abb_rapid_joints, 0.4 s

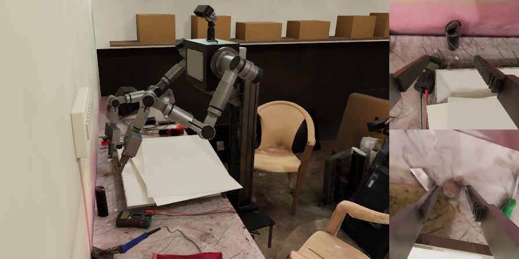R joints 144 -98 -90 -32 -4 76 0, 620 -214 21, 17 2 -98, 11 -99 0, 37. L joints -121 -82 108 -95 -13 96 -11, 663 380 211, 42 -6 -90, -15 -99 0, 62. Torso joints 666. Base. Camera 862 1667 843, -36 -87 -34, -92 38 0
T_ROB_R: MoveAbsJ [143.8,-97.6,-90.2,-31.6,-4.4,75.7,0.3], vmax, fine, tool0;
T_ROB_R: g_MoveTo 36.8;
T_ROB_L: MoveAbsJ [-120.8,-82.2,108.4,-94.5,-12.6,96.3,-11.3], vmax, fine, tool0;
T_ROB_L: g_MoveTo 62.1;
Set_torso [665.8];
Set_base [0.0,0.0,0.0];

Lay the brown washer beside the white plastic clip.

T_ROB_R: MoveAbsJ [139.1,-97.8,-90.5,-53.9,-5.1,92.2,1.0], vmax, fine, tool0;
T_ROB_R: g_MoveTo 36.5;
T_ROB_L: g_MoveTo 62.2;
Set_base [0.0,0.0,0.1];
